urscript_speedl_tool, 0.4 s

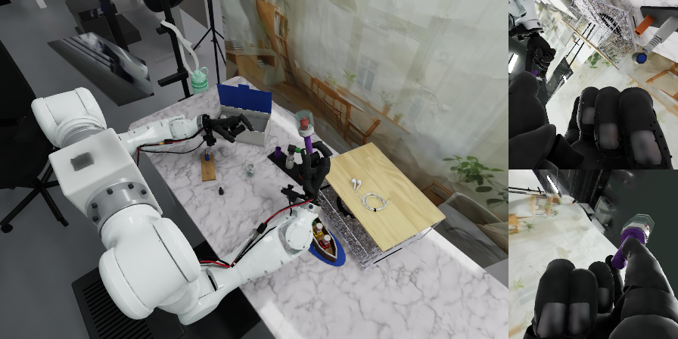R 149 562 494, -25 -93 27, -62 -6 -78, 14, tips 7 -129 190, 20 -144 183, 11 -119 114, 15 -111 103, 21 -115 96. L -44 722 687, 59 10 -80, 80 -17 57, 60, tips -48 119 204, -38 186 204, -11 118 119, -7 114 105, 2 117 92. Camera 964, 0 80 60, 100 0 0

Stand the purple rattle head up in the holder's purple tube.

speedl(in_tool([0.017, -0.003, -0.024, -0.03, 0.73, -0.03]), a=5) # right
rq_move(255) # right
set_thumb([0.000, 0.000, 0.000]) # right
set_index([0.000, 0.000, 0.000]) # right
set_middle([0.000, 0.000, 0.000]) # right
set_ring([0.000, 0.000, 0.000]) # right
set_little([0.000, 0.000, 0.000]) # right
speedl(in_tool([0.000, 0.000, 0.000, 0.00, 0.00, 0.00]), a=5) # left
rq_move(81) # left
set_thumb([0.000, 0.000, 0.000]) # left
set_index([0.000, 0.000, 0.000]) # left
set_middle([0.000, 0.000, 0.000]) # left
set_ring([0.000, 0.000, 0.000]) # left
set_little([0.000, 0.000, 0.000]) # left
